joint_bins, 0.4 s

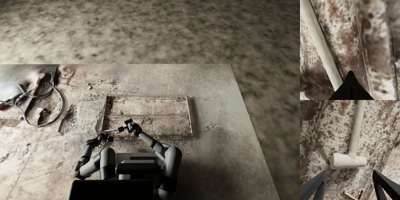R joints -9 4 -52 -91 -69 25 -65, 431 146 119, 23 31 -92, 85 40 34, 65. L joints 11 53 -9 -85 -49 -23 -22, 388 353 22, 51 -25 -82, -81 18 -56, 0. Camera -84 -49 1464, 51 0 -86, 2 -100 1

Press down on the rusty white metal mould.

141 98 139 167 123 133 157 183 132 128 128 128 125 129 133 0
